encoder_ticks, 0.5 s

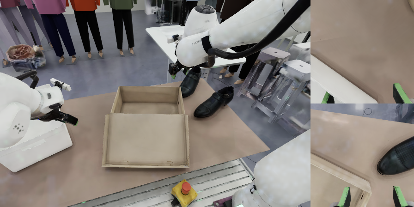R joints 6 -9 4 -135 -4 148 3, 564 -317 185, 36 0 -93, 20 -98 7, 66. L joints -20 -16 -1 -158 -1 172 15, 465 227 103, 41 -19 -89, -52 -85 -6, 83. Camera -83 2 617, 72 -22 -66, -28 -96 1
2112,1950,2089,512,2004,3732,2083,66,1822,1870,2041,252,2041,4004,2213,83

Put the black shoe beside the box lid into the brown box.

2073,2069,2057,684,2023,3612,2176,56,1822,1870,2041,252,2041,4004,2213,83
